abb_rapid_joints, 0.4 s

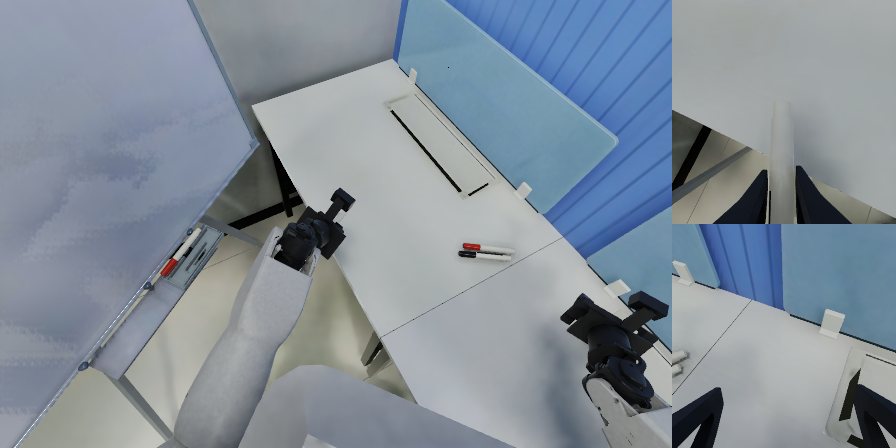R joints 13 -52 25 114 -61 -6 -49, 496 -349 156, 84 -24 -49, -27 -96 1, 81. L joints -17 4 1 -117 -28 52 29, 481 232 137, 67 -5 -74, -28 -94 -19, 17. Torso joints -205. Base. Head 22 60. Camera 132 80 817, 46 18 -87, 37 -93 0
T_ROB_R: MoveAbsJ [12.9,-52.1,24.5,114.0,-60.7,-6.1,-48.8], vmax, fine, tool0;
T_ROB_R: g_MoveTo 81.1;
T_ROB_L: MoveAbsJ [-17.4,3.9,1.3,-116.8,-28.5,52.1,29.2], vmax, fine, tool0;
T_ROB_L: g_MoveTo 17.2;
Set_torso [-205.5];
Set_base [0.0,0.0,0.0];
Set_head [22.2,60.1];

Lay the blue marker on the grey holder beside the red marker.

T_ROB_R: g_MoveTo 81.8;
T_ROB_L: MoveAbsJ [-21.6,2.2,6.7,-120.0,-29.9,50.0,30.0], vmax, fine, tool0;
T_ROB_L: g_MoveTo 0.0;
